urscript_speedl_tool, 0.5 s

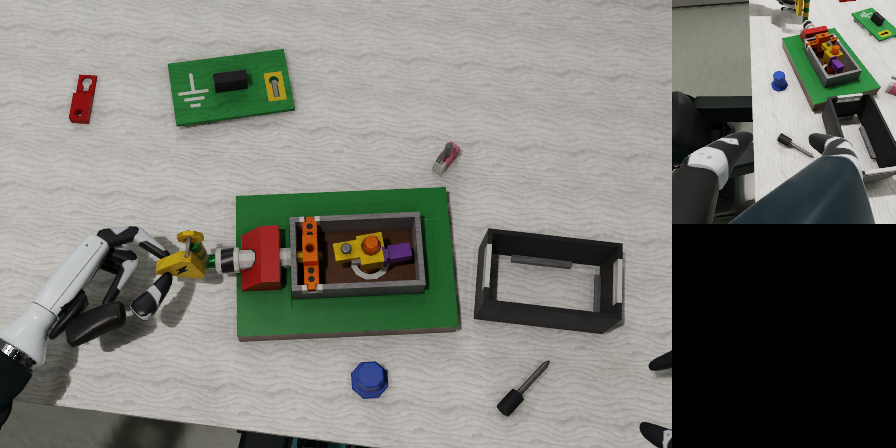R 274 781 120, -77 61 19, 25 1 97, 46, tips -6 59 202, 1 119 199, -12 80 139, -35 88 135, -57 99 133. L -175 905 270, 100 5 2, -2 11 99, 11, tips -14 93 187, -7 157 172, 5 111 123, 28 117 119, 51 127 115. Camera 1006, 0 94 33, 100 0 0

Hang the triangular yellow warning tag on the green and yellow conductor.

speedl(in_tool([0.000, 0.000, 0.000, 0.00, 0.00, 0.00]), a=5) # right
rq_move(120) # right
set_thumb([0.000, 0.000, 0.000]) # right
set_index([0.000, 0.000, 0.000]) # right
set_middle([0.000, 0.000, 0.000]) # right
set_ring([0.000, 0.000, 0.000]) # right
set_little([0.000, 0.000, 0.000]) # right
speedl(in_tool([-0.002, 0.001, -0.001, 0.00, 0.00, 0.00]), a=5) # left
rq_move(255) # left
set_thumb([0.000, 0.000, 0.000]) # left
set_index([0.000, 0.000, 0.000]) # left
set_middle([0.000, 0.000, 0.000]) # left
set_ring([0.000, 0.000, 0.000]) # left
set_little([0.000, 0.000, 0.000]) # left
